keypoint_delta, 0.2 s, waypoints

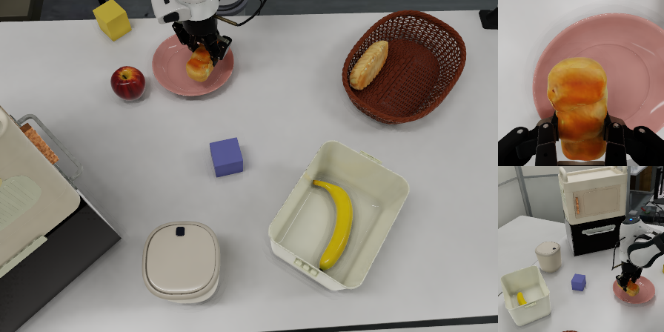R -91 797 652, 2 100 2, -89 1 46, 46. Camera 858, 1 91 42, 100 -2 0

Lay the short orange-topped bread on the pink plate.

R496520496458501514532500479
